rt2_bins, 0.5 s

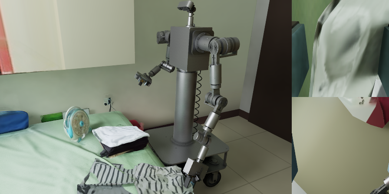R 290 -199 433, 38 92 5, -76 34 -55, 55. L 270 550 0, 53 22 -82, 82 11 56, 41. Camera 855 1408 923, -33 -88 -34, -94 35 0

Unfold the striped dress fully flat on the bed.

0 128 128 128 128 128 128 85 120 127 137 131 110 128 139
